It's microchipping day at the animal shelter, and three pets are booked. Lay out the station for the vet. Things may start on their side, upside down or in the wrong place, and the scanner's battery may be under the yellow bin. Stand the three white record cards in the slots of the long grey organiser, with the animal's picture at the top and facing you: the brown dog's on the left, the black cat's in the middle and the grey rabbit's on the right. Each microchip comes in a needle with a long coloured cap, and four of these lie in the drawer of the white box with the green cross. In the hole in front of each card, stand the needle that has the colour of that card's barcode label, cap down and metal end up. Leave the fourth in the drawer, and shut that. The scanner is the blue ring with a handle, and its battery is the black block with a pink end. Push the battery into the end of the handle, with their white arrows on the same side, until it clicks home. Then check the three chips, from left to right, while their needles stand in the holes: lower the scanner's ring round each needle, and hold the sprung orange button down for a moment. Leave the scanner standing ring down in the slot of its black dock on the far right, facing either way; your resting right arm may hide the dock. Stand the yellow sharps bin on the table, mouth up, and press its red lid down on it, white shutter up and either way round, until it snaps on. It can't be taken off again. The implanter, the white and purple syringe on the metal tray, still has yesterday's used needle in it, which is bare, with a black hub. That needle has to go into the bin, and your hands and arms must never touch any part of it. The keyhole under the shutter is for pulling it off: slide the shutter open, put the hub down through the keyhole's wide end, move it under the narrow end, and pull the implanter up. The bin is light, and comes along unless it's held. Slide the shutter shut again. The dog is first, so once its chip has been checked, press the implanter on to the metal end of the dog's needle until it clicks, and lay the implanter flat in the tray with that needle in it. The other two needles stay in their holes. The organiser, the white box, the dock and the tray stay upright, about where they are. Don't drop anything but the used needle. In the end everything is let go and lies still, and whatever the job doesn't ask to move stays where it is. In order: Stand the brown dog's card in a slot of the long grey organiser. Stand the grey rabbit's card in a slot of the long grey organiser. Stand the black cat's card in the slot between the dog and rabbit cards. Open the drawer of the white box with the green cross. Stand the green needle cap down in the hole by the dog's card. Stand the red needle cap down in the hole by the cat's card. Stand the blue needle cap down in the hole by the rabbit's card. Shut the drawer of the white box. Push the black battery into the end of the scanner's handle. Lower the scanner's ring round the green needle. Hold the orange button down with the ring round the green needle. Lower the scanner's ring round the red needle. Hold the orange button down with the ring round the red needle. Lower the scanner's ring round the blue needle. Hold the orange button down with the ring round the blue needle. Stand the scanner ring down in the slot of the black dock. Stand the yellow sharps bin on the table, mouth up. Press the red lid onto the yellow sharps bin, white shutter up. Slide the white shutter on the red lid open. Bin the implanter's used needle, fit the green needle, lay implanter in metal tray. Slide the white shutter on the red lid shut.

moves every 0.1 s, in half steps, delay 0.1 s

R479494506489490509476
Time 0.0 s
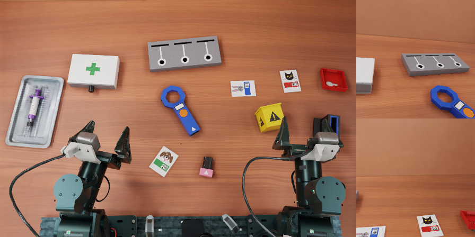C572 R574675306506501600600501494096 L456680303524508597595480478096

R457486511480480517476
R422478518460468535489
R397456523452462551500
R379458526438464561500
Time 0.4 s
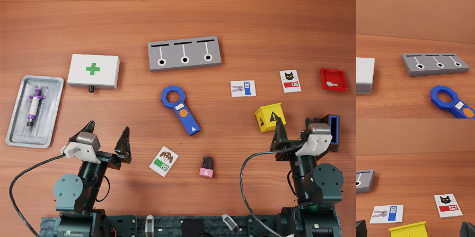C572 R564679308491526596599513506072 L456680303524508597595480478096

R369470528430470564500
R357482523421478562500
R349490521417486558500
R338502512410496547500
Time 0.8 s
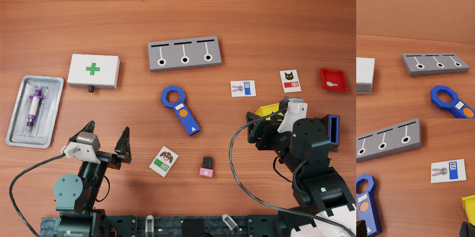C572 R543682311466564569591542506072 L456680303524508597595480478096

R331512504407502539500
R329530489404510526500
R331538477406518515500
R336552458411524500500
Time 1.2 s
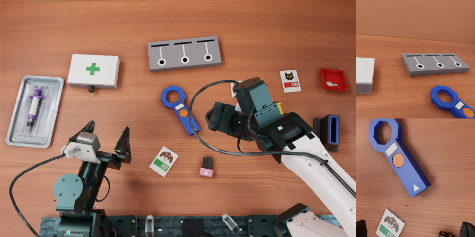C572 R517693308461589523588544480072 L456680303524508597595480478096

R345562448414528490500
R372560441426530482500
R392556442437532478500
R419538453456528481500
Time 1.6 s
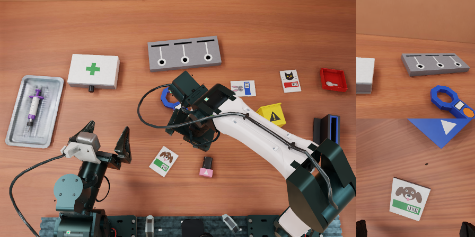C572 R498706297475596484588516456072 L456680303524508597595480478096

R436526464469524487500
R457510477479518490500
R466504484487514494500
R472498492493510499500
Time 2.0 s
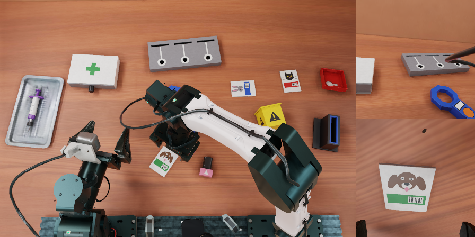C572 R492711292482595473585501447072 L456680303524508597595480478096

R476496498496506502500
R479494500
R480494502
R483496501
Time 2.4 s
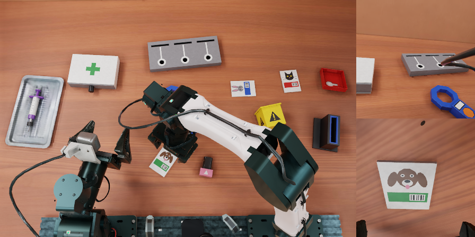C572 R491711291482594472583500445072 L456680303524508597595480478096

R483496501
R486496501
R490498499
R496498499
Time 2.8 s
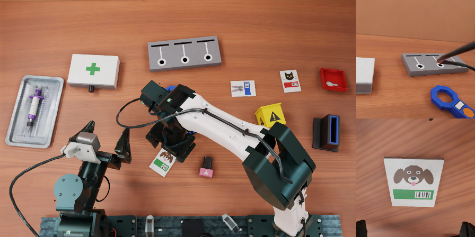C572 R489710292480594472583501445072 L456680303524508597595480478096

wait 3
R499520492498498499500
R497542482498498496500
R497554476
R501562474
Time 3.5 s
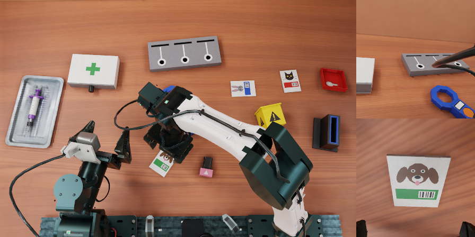C572 R487714290480594472584501446072 L456680303524508597595480478096

R505558478498502496500
R507552482
R507542485
R506538487
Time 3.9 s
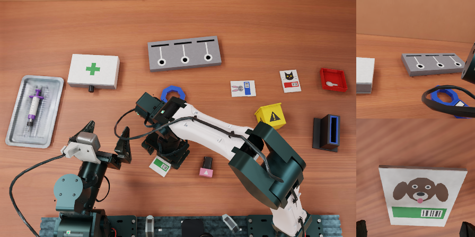C572 R486720289480594472584501445072 L456680303524508597595480478096

R506530490
R511522491
R513516490
R512514492
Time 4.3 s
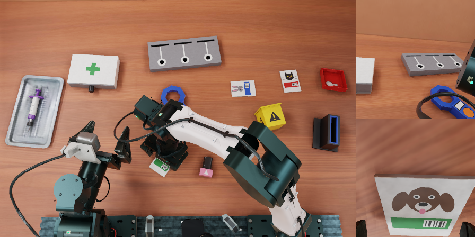C572 R485722288481594472583500445072 L456680303524508597595480478096

R512514492
R512514492
R511510493
R507506498
hold
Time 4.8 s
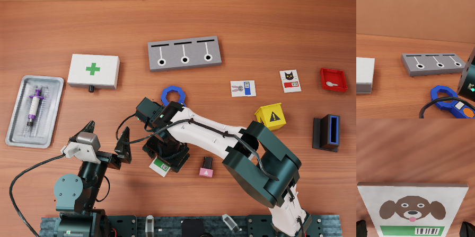C572 R486724287482594471583499445072 L456680303524508597595480478096

hold
R503502500502500501475
R503502500502500501475
R507500498500500500488
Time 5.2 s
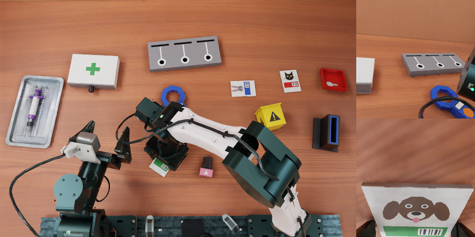C572 R486724287481594471583500445053 L456680303524508597595480478096

R506500500501500498495
R506502500501500498495
R506500500501500498495
R504476501502500501505
R503452505503502503500
R506436518509498505500
R506420534518496510500
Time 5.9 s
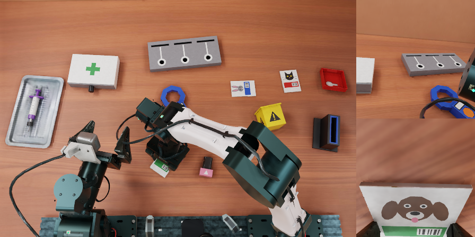C572 R488723286483594469583497445053 L456680303524508597595480478096

R502416575541484519500
R503418608560472525500
R511422642583462523500
R519428660597456519500
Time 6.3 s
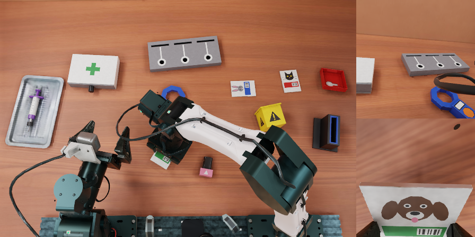C572 R486713298473596489587519455053 L456680303524508597595480478096

R530432669607454504500
R536434674613456491500
R538436671610464475500
R542438664605474466500
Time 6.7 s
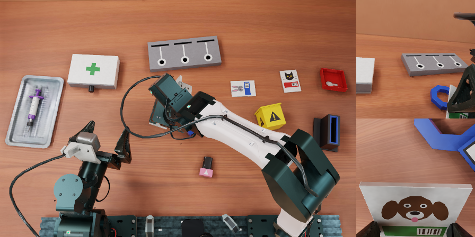C572 R486706324463586535590542491053 L456680303524508597595480478096

R544450665603486456500
R547470668598498449500
R550506655585508443500
R556536639572516440500
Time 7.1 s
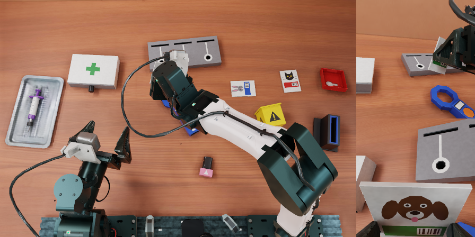C572 R486697351468557576594530517053 L456680303524508597595480478096

R551536606557518448500
R545522583545518457500
R536502559531516469500
R528488547524512478500
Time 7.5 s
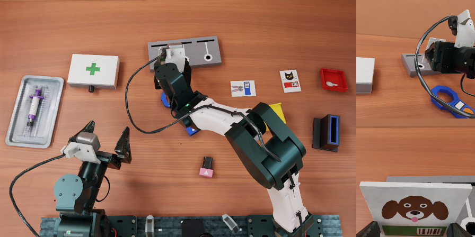C572 R490705364482540590598508516053 L456680303524508597595480478096

R522476537517510486500
R517472530512508492500
R514472527510508495500
R509472526510506498500
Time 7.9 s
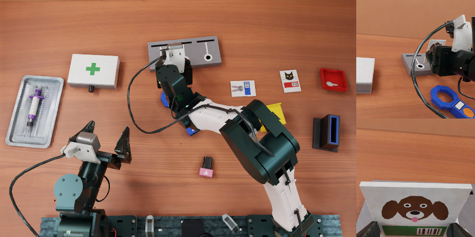C572 R491705366486537592599501515053 L456680303524508597595480478096

R509472526508506499500
R508474525507506501500
R509480521506506500500
R505488512
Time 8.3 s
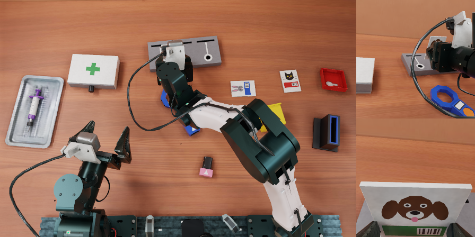C572 R492702368488534593599501513053 L456680303524508597595480478096

R502496504
hold
hold
hold
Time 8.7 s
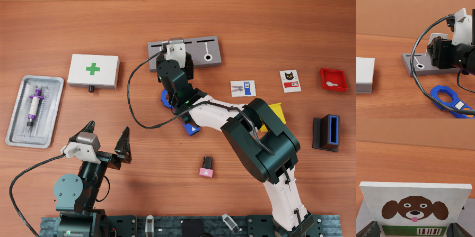C572 R492702369489534593599500512053 L456680303524508597595480478096

R485502518500500503500
R472502536502500504500
R460506553502500504500
R456510562502500504500
R463516553
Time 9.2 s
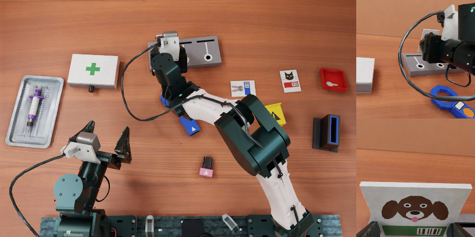C572 R486702377488531594599502512053 L456680303524508597595480478096

R473520538499500502500
R487530518494500498500
R494534508493500496500
R499530502494500498500
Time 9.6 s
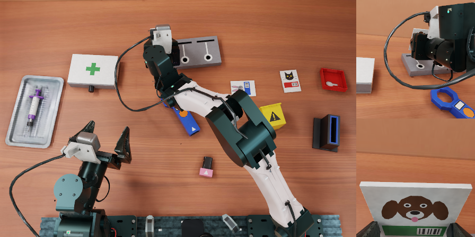C572 R483705382489532594599501511053 L456680303524508597595479478096

R500526500
R500516500
R500508500
hold
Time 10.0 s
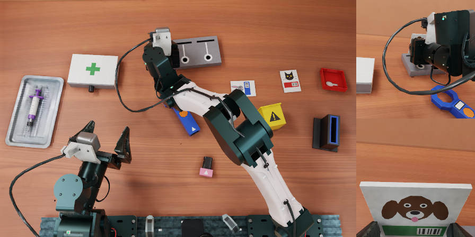C572 R483709382490534593599500511053 L456680303524508597595479478096

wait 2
R500504500499500502500
R498510499
R498514499497500500500
R500516497
R498516499
R497516500
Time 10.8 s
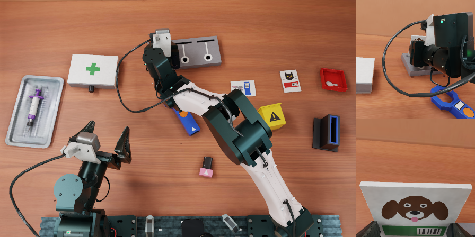C572 R483711382490535593599499511053 L456680303524508597595479478096

R493518502
R492522504497500500500
R494520500
R496516499
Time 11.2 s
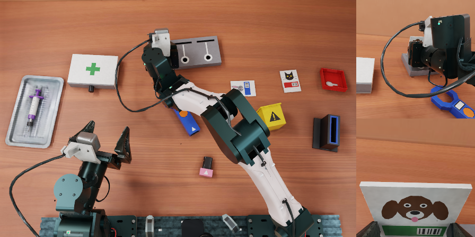C572 R482712383490535593599499511053 L456680303524508597595479478096

R497508497
hold
hold
R497502497
R498502499497500500519
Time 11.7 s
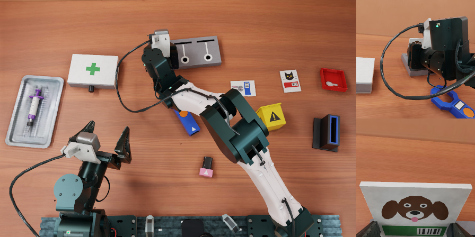C572 R482713383490535593599499511053 L456680303524508597595479478096

R498502499500500500519
R500500500500500500511
hold
hold
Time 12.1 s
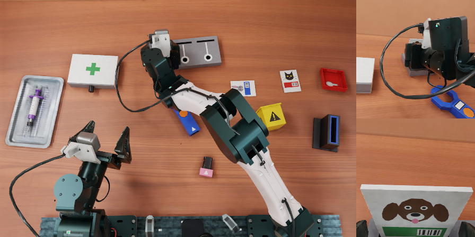C572 R482713383490536593599499511071 L456680303524508597595479478096

hold
R498490475500498500500
R497480451
R505458436
R502418433505498504500
R511394449502496494500
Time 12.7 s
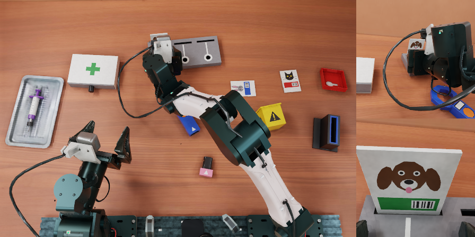C572 R483714376490538592599498511071 L456680303524508597595479478096

R531388466497498482500
R550406474490496463500
R562426474483490449500
R574452471473482433500
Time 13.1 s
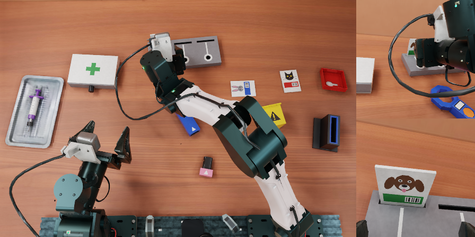C572 R488704370495548587597483515071 L456680303524508597595479478096

R586462473468476423500
R585456477464468422500
R579446478461462425500
R575446480456456431500
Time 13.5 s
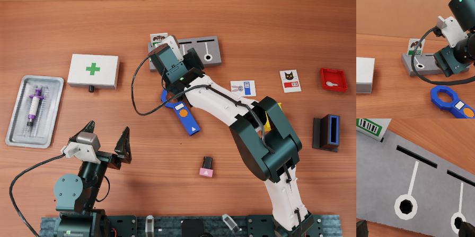C572 R503708364512569572581452533071 L456680303524508597595479478096

R576452478451454435500
R578460476443450441500
R579474475437448444500
R581496469426444448500
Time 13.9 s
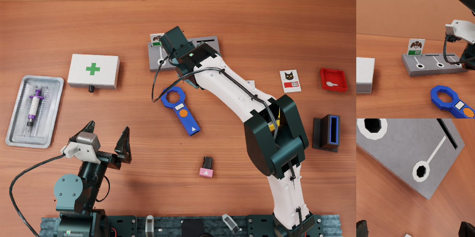C572 R519703358529582550551443565071 L456680303524508597595479478096

R585520459418442449500
R579534457417442459500
R573538457418446467500
R551536465433454480500
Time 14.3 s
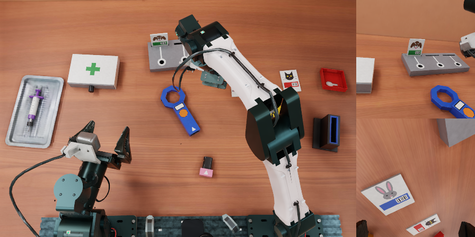C572 R536705350546587517516474595071 L456680303524508597595479478096

R536534473447462489500
R520526480463472495500
R511518483471478497500
R502510488482486500500
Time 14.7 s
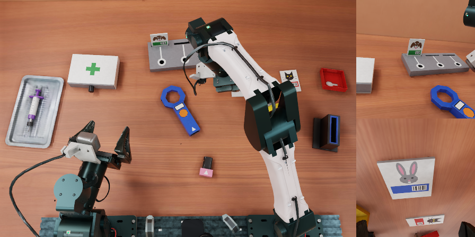C572 R541710348550586505501494600071 L456680303524508597595479478096

R501506490489490501500
R501502493492494501500
R502502491492496501500
R501502493493496502500
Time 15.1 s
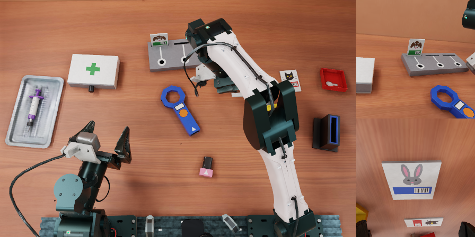C572 R541710347550586504498497600071 L456680303524508597595479478096

R501502493493496502500
R501504493493498502500
R501502493
R501502496
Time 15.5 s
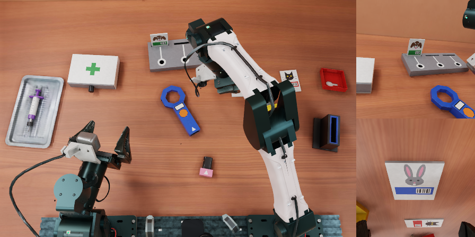C572 R541710347550587502497499600071 L456680303524508597595479478096

hold
hold
R513514498
R525528495497500497500
R534540494
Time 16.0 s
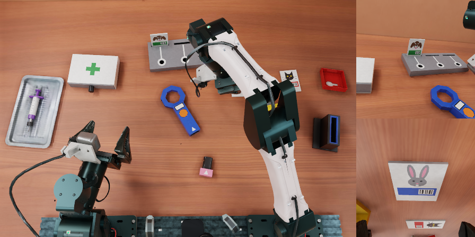C572 R543713346549587501497501600071 L456680303524508597595479478096

R534538500
R527532502
R524528499503498497500
R520524498
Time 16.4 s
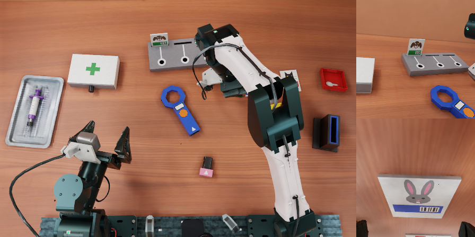C572 R547719347549587499498502600071 L456680303524508597595479478096

R520520498
R517510501
R517508504505496497500
R513502503505496497500
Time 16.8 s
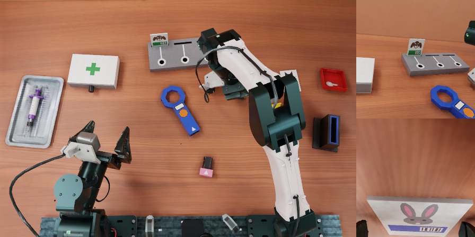C572 R549724347549587500497502600071 L456680303524508597595479478096

R510500498
R508498494
R508498494
R505498494
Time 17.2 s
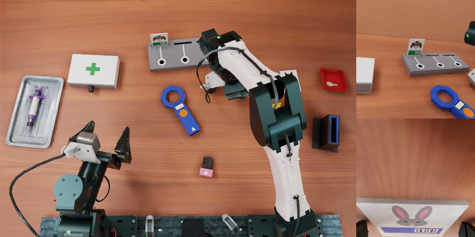C572 R549724348550587502496500600071 L456680303524508597595479478096

R506498492
R505498494
R505498494
R503498497
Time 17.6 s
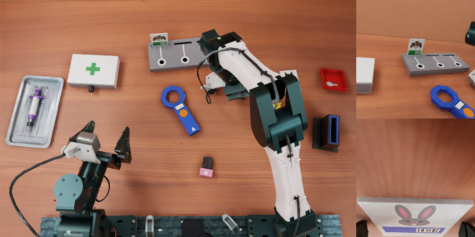C572 R550724347550586502495500600071 L456680303524508597595479478096

R503498497
hold
hold
hold
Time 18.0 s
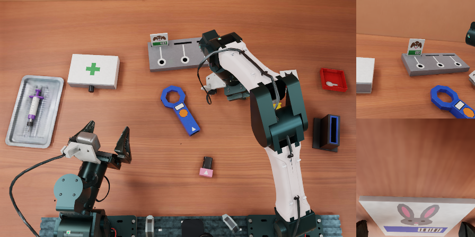C572 R550724347551586502495500600071 L456680303524508597595479478096

hold
hold
R500498500500502500477
R500498500500502500477
R497498503502500501488
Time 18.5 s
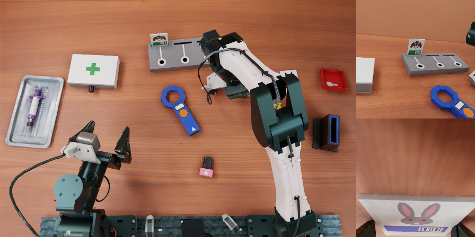C572 R550724347550586502496500600053 L456680303524508597595479478096

R496500502502500501495
R496498502500500500495
R497498500500500500495
R495474506502500501505
R494448508504498501500
R490420512512504505500
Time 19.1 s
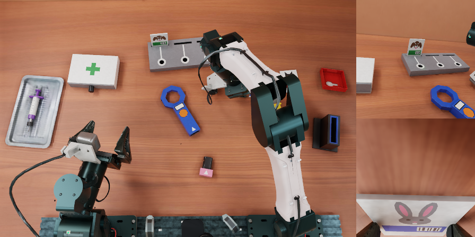C572 R550723346550586499496503600053 L456680303524508597595479478096

R485398518523510509500
R475396529543524518500
R469406534557536525500
R462432539570550535500
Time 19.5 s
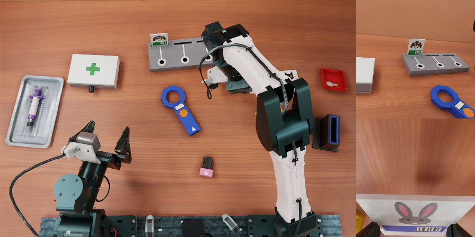C572 R548711349544589508505488599053 L456680303524508597595479478096

R462456533572558542500
R457474529568562552500
R454476529566564558500
R452474532565564566500
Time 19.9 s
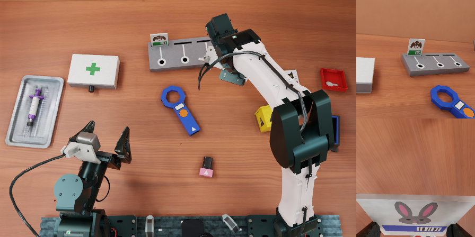C572 R542706357527589536540456580053 L456680303524508597595479478096

R450472534563564571500
R449472533558560577500
R448474534557558582500
R446480536551552588500
